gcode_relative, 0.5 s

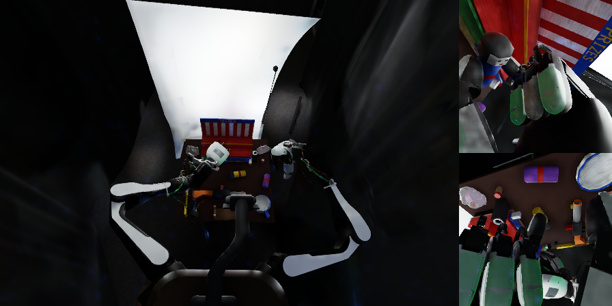R 403 -259 180, -53 45 -72, -83 -42 36, 52, tips 45 109 70, 47 33 76, 21 76 6, 35 74 -11, 48 72 -25. L 517 29 102, 23 -33 -92, 76 -52 38, 25, tips 32 -95 72, 31 -44 75, 20 -73 13, 36 -71 1, 49 -73 -16. Camera -101 -20 1123, 54 0 -84, 0 -100 1

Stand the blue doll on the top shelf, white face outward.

T1 G91 G1 X0.0 Y0.0 Z0.0 A0.0 B0.0 C0.0 S50.3
T2 G91 G1 X29.2 Y-17.4 Z22.8 A9.9 B-14.9 C-11.8 S0.0
